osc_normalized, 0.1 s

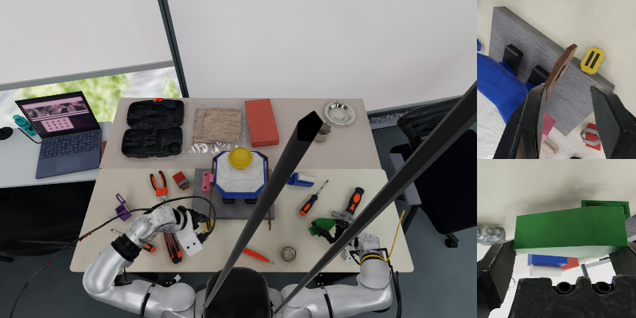R 263 -309 46, 58 41 -70, -37 90 22, 76. L 232 106 182, 20 -43 -88, -36 81 -47, 31. Camera -2 0 981, 49 -1 -87, -1 -100 0

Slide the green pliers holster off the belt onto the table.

[0.001, 0.003, -0.014, -0.004, -0.001, 0.002, 0.16, 0.000, 0.000, 0.000, 0.000, 0.000, 0.000, 0.26]
